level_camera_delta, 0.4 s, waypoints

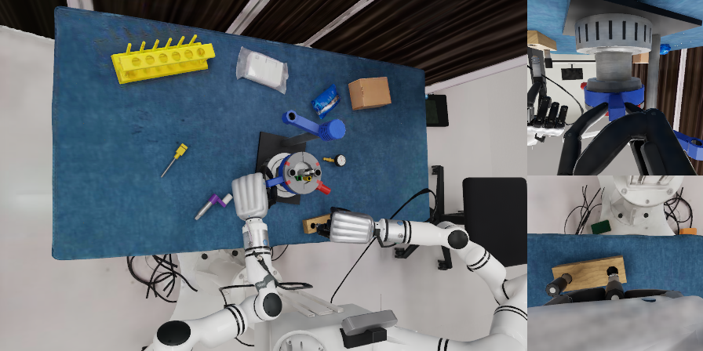R 586 859 -74, 3 99 -14, -100 2 -3, 18, tips -9 99 115, -28 115 144, -26 72 85, -38 80 64, -56 81 57. L 416 849 43, 92 22 33, -34 -1 94, 17, tips 21 98 107, 47 120 135, 41 79 83, 54 82 67, 68 86 54. Camera 967, 42 91 6, 91 -42 0

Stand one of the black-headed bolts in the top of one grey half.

R403414510520490469482i500500500 L500500500500500500483t500500500i500499500
